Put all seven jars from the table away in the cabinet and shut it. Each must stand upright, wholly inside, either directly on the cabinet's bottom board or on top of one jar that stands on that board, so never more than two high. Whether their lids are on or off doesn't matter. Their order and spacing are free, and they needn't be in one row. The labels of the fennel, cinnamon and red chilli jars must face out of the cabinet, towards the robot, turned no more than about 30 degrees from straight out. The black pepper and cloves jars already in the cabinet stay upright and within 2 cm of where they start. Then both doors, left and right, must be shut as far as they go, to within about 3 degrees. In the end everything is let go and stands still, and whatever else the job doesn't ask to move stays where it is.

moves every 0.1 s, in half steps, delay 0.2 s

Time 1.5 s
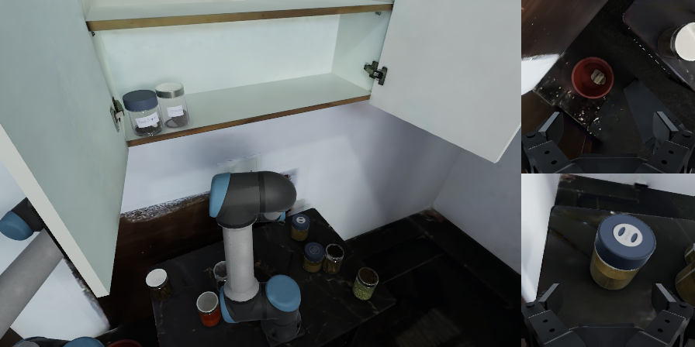C538 R524750479578561513529483406085 L347701401500600499592500462085

R513518479529510477500
R507512480521506483500
R505508486513504489500
R500504492504502496500
R500504494
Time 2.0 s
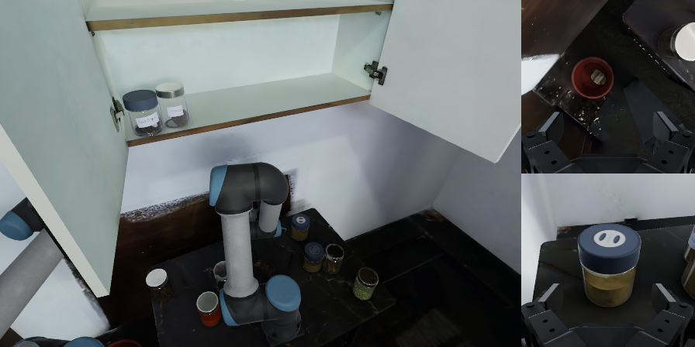C538 R527754476588544518520500402085 L347701401500600499592500462085

R500502496
R500502496
R500502496
hold
hold
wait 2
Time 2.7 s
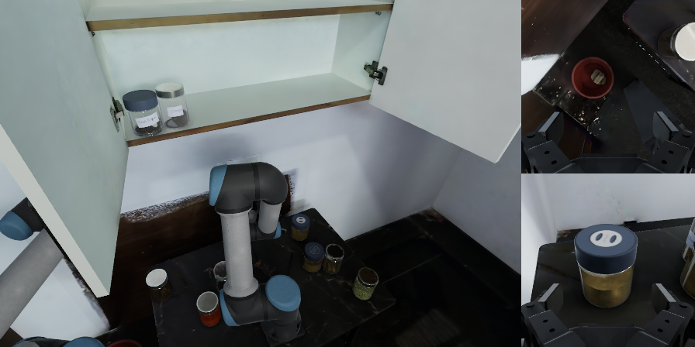C538 R527754475588544518520500402085 L347701401500600499592500462085

R506510502
R514520505
R520528505
R522528505
R522528505
R520526505
R524522503
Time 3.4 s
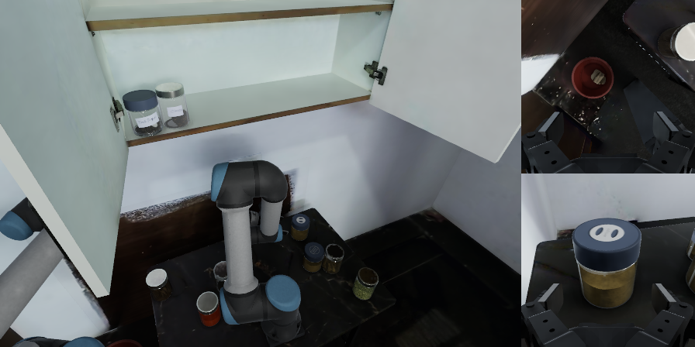C538 R530758476588544518520500402085 L347701401500600499592500462085

R526520505
R530520505
R530520505
R530520505
R530520505
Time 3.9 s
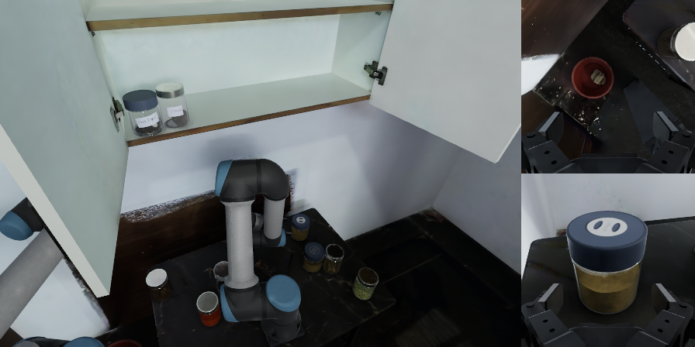C538 R535763477588544518520500402085 L347701401500600499592500462085

R530520507
R522514505
R520506505
R520502505
R520502505
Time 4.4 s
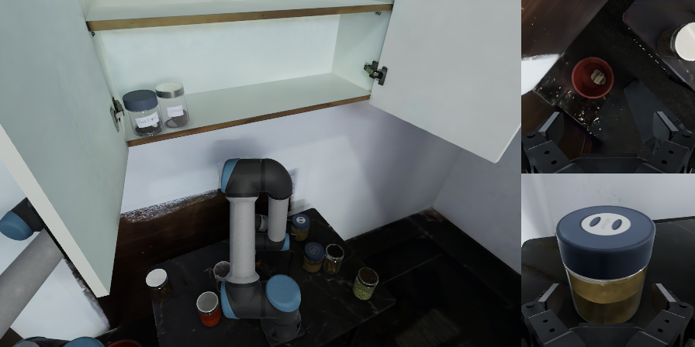C538 R541766478588544518520500402085 L347701401500600499592500462085

R516502505
R508498502500500500470
R506496502500500500470
R502496502500500500470
R502498502500500500477
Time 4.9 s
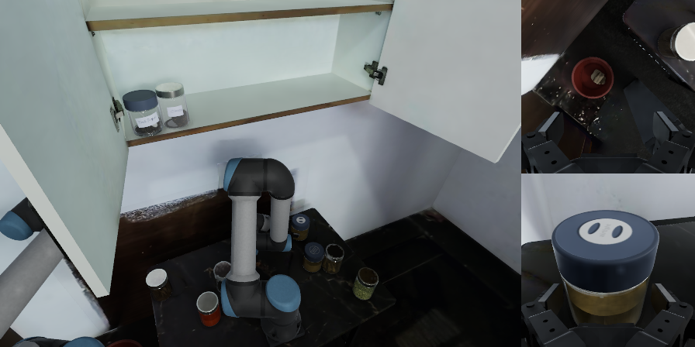C538 R544766479588544518520500402081 L347701401500600499592500462085

R502486502500500500477
R502474502502500500477
R502464502
R502464500
R502464500
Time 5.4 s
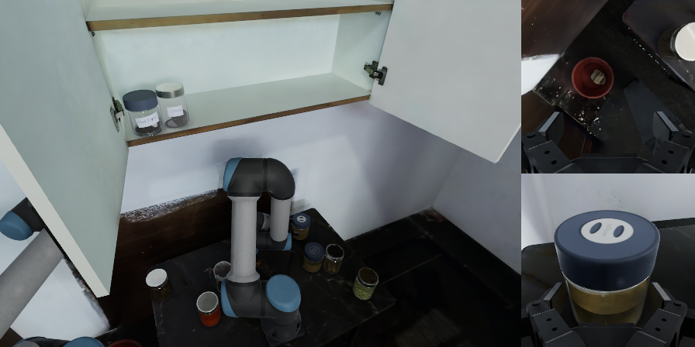C538 R544764479588544518520500402078 L347701401500600499592500462085

R502464500
R502464502
R502476500
R502488500
R502496500
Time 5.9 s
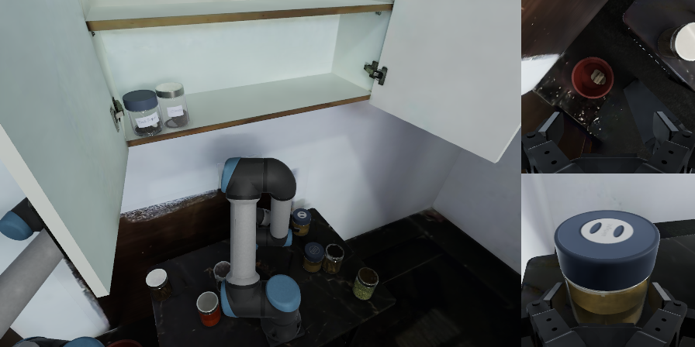C538 R544756479588544518520500402078 L347701401500600499592500462085

R502496500
R502496500
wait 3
R504492506
R515472523502500504490
R532440544504500506490
R553400563506498510490
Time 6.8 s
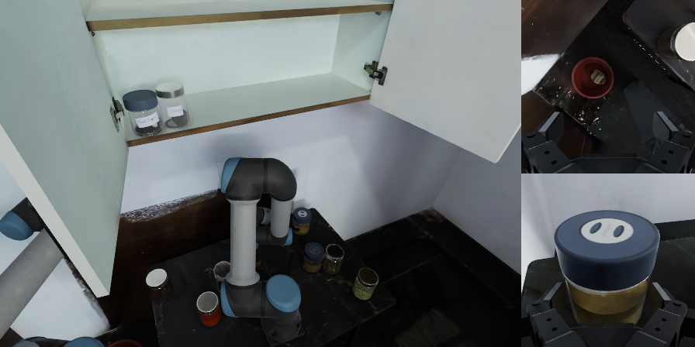C538 R544755479588544518520500402078 L347701401500600499592500462085

R573360572508494508490
R589314570510492508490
R601270559512488505490
R609226533514486501490
R572312511510490498490
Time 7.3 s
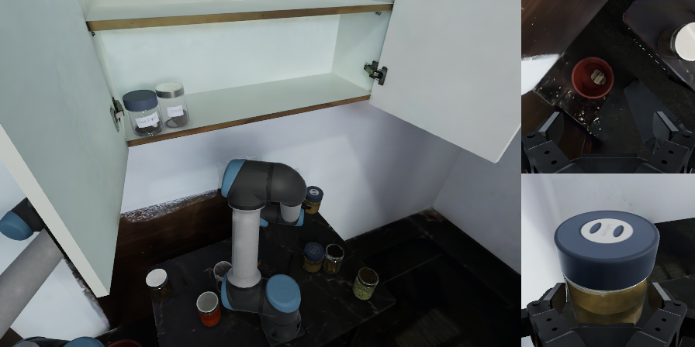C538 R559726493584548524524507403078 L347701401500600499592500462085

R567292485510490492490
R564254457511488486490
R556276457511488486490
R537272430511488484490
R519252399509488478490
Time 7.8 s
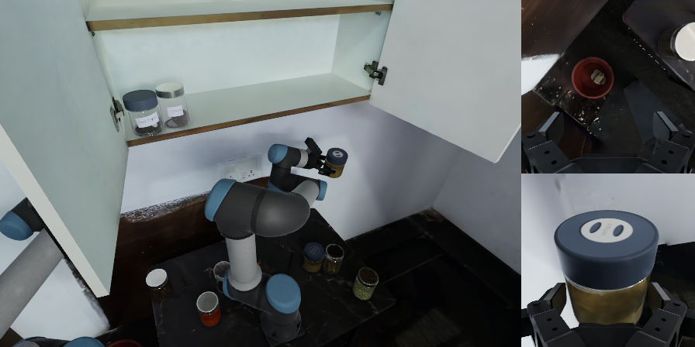C538 R577672492583542536533514407078 L347701401500600499592500462085

R516276407507490478490
R489292389505490474490
R466292370503490470490
R468314382505494474490
R449340387501496474490
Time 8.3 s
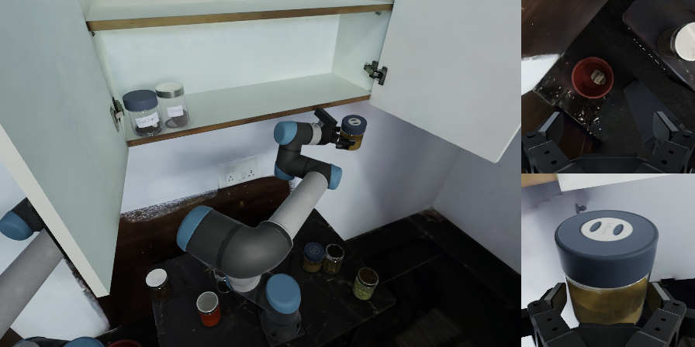C538 R579626472585526545543512411077 L347701401500600499592500462085

R435356387501496474490
R409326354500494466490
R419378390499496474490
R445428431499500484490
R475468471500500492490
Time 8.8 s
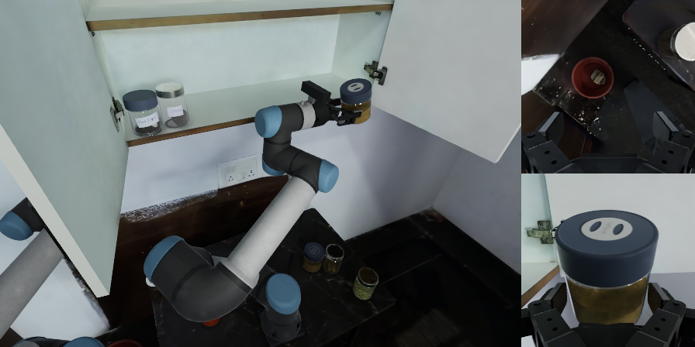C538 R565587443587506549549503413077 L347701401500600499592500462085

R494492494
hold
hold
hold
hold
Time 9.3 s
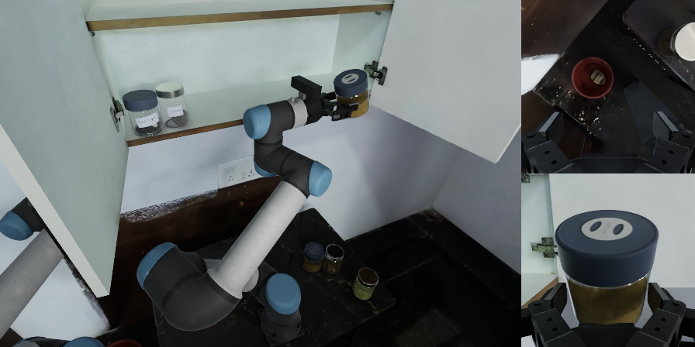C538 R560581436587501549549500413077 L347701401500600499592500462085

R497498512498496502490
R490496538496488506490
R474494577493476512490
R454494616489464518490
R427496647485454519490
R398500665479448521490
R364508672477444521490
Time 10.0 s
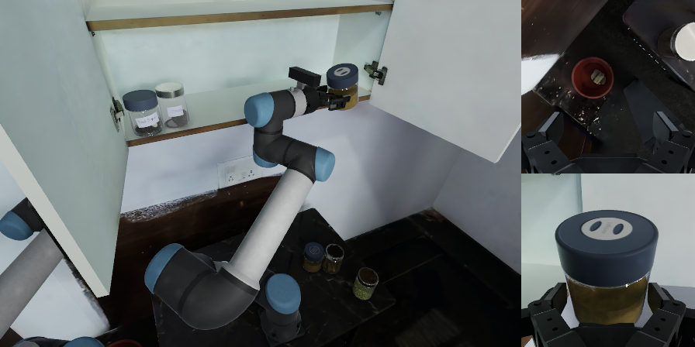C538 R555580451578510562562500422077 L347701401500600499592500462085

R336514664475444521490
R317522647475446517490
R312524621475452513490
R323526594478458509490
R355522563482468507490
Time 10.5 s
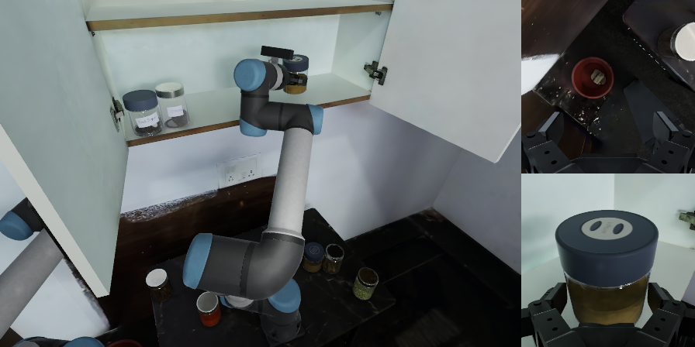C538 R522582487543534584589500454077 L347701401500600499592500462085

R404516535488478503490
R455508514494490502490
R488502503
hold
hold
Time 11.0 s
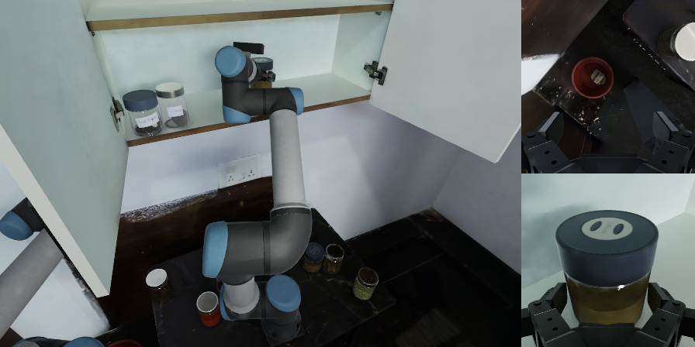C538 R497586498525544586596500472076 L347701401500600499592500462085

hold
R498506500
R498514500
R500516500
R500512500
R500504498502500500514
R500502498502500500509
R500500498500500500509
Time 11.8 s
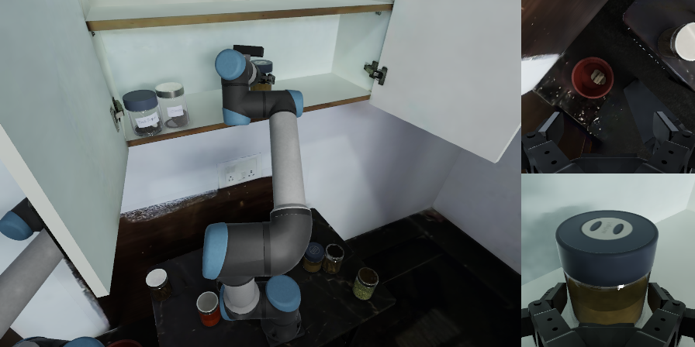C538 R497588498525544586596500472076 L347701401500600499592500462085

R500500500500500500505
R502502500
hold
hold
hold
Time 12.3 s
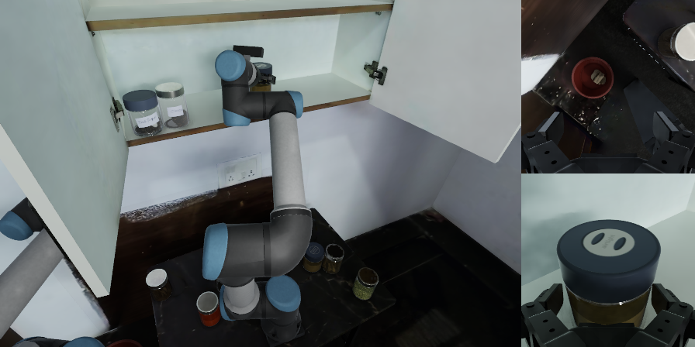C538 R497588498525544587596500473085 L347701401500600499592500462085

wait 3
R498492492
R495484484
R493476478
R491474476
R493474476
R495480482
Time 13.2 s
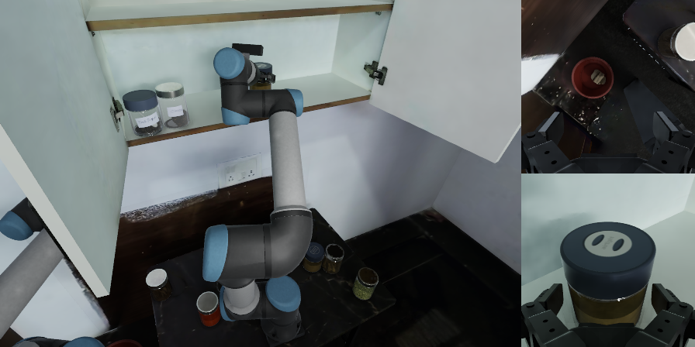C538 R497586495525544586596500472085 L347701401500600499592500462085

R496488490
R498494496
R498496498
R498496498
R498496498
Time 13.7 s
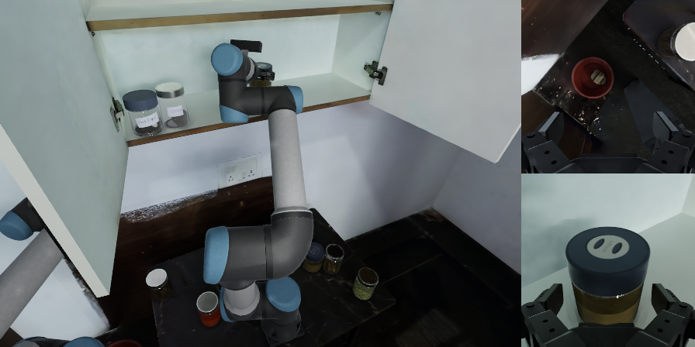C538 R496583493525544586596500472085 L347701401500600499592500462085

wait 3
R502500496498500498500
R506500490496498494500
R513500479493494486500
R520502467489488479500
R524504457483484473500
R527506447479482469500
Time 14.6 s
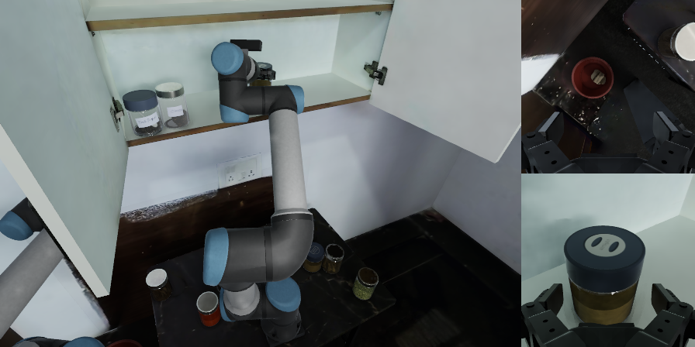C538 R497583490525545586597494475085 L347701401500600499592500462085

R527508441478480465500
R527510433478476463500
R525510429478474461500
R522514425476472461500
R516516423476472461500
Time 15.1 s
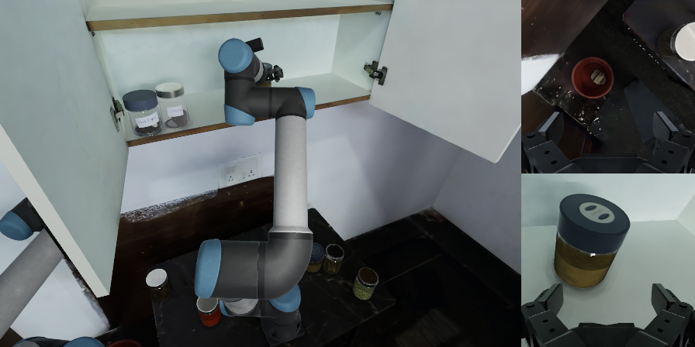C538 R503584477524552582594467493085 L347701401500600499592500462085

R512518422476470463500
R506520426478470465500
R503520432479472469500
R499520438481474473500
R499518446485478475500
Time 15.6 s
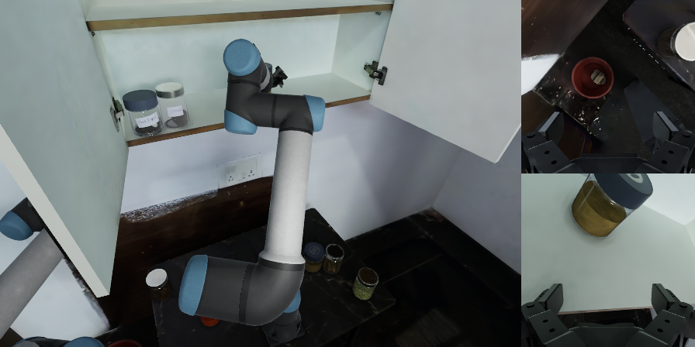C538 R505588458522560577577441524085 L347701401500600499592500462085

R496516456487482479500
R496512468491486486500
R499508480494492492500
R500504492
hold
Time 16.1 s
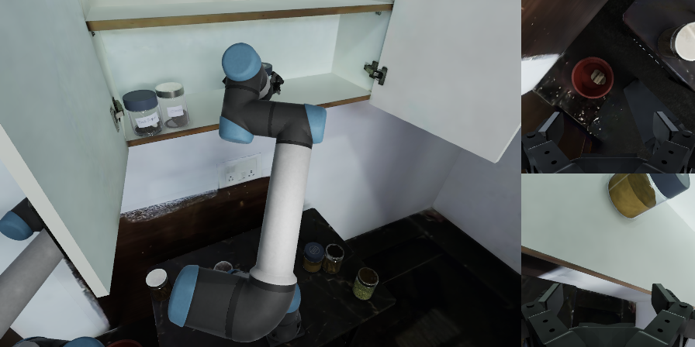C538 R504590449521564574564434539085 L347701401500600499592500462085

hold
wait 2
R502518502494498500500
R508558500482492499500
R512614497466486498500
R517664487454478500500
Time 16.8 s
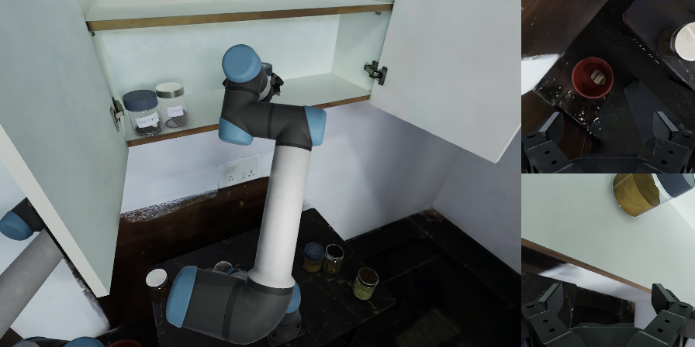C538 R505593449520565573562434542085 L347701401500600499592500462085

R511694478450474506500
R505700470451470514500
R496690466457470520500
R490664465465472524500
R485628471477480523500
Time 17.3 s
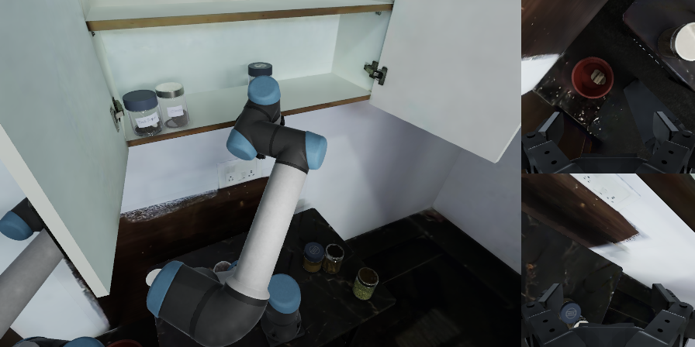C538 R507630445505587549554456572085 L347701401500600499592500462085

R489578483487488517500
R494536492496496508500
R498508498
hold
hold
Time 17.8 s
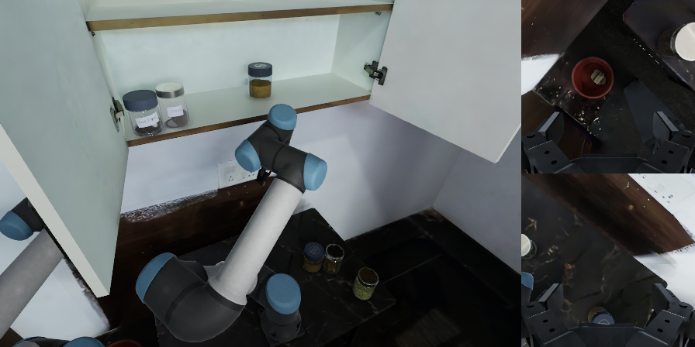C538 R505652440489593536549474583085 L347701401500600499592500462085

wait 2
R502506504498496500500
R503524516494486504500
R504552532486472507500
R502584546479458513500
R495612554473446517500
R485638555469434521500
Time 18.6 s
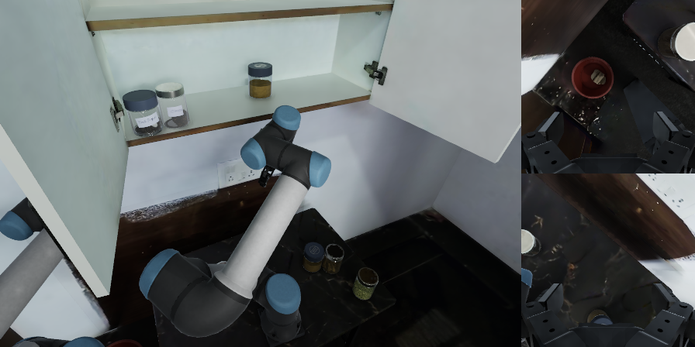C538 R505658444483594529540480589085 L347701401500600499592500462085

R469660553467424526500
R452678540466418532500
R435688521466416538500
R422692496466416542500
R413690472466420546500
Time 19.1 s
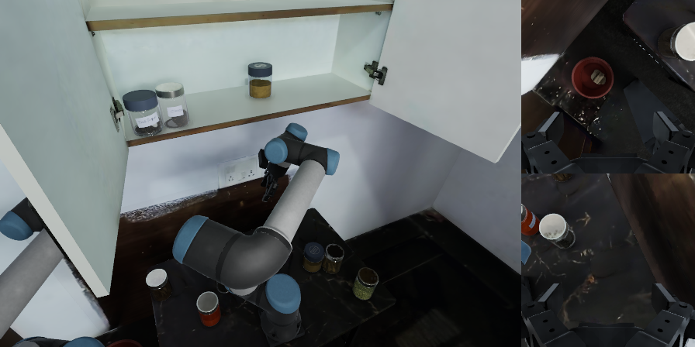C538 R499691454459591489488506599085 L347701401500600499592500462085

R408682448466424548500
R409666428466430550500
R414646412468438551500
R424622404470446549500
R438600405472456543500
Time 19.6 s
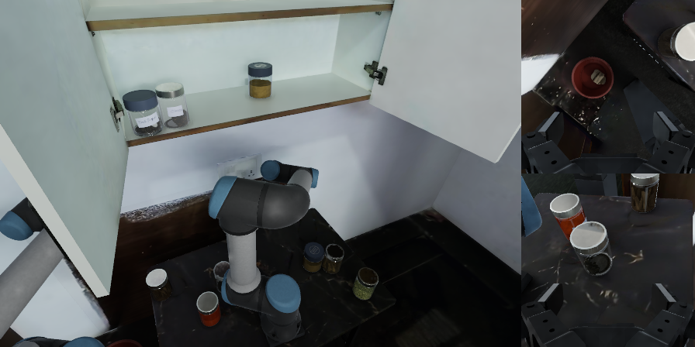C538 R480731445451563440430513570085 L347701401500600499592500462085

R452576414476466535500
R465554430481476525500
R478532455489486518500
R491514480494494508500
R498504494
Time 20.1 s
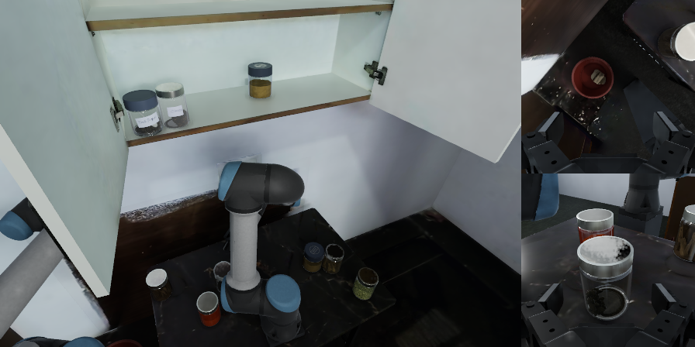C538 R468751426459535416410501544085 L347701401500600499592500462085

hold
hold
hold
R494508492
R491514482
R487520475
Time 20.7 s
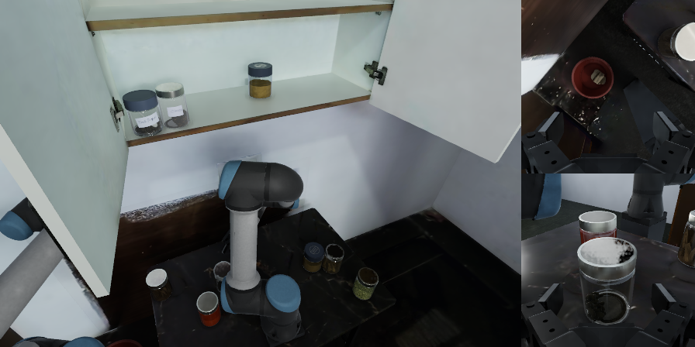C538 R468752425458534416410500544085 L347701401500600499592500462085

R489518473
R487518475
R491514480
R489514479
R489514475
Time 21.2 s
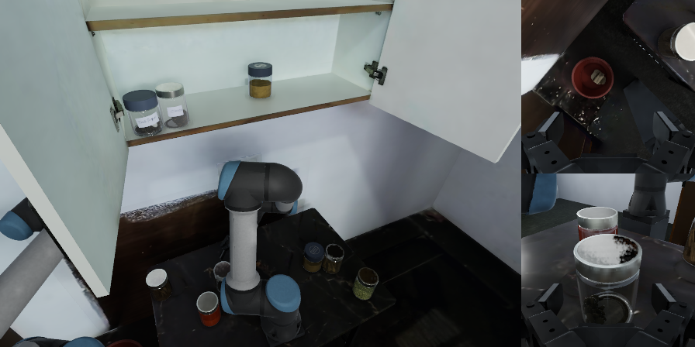C538 R465756420459534416410500544085 L347701401500600499592500462085

R485514471
R485514473
R485514473
R485514473
R487512473
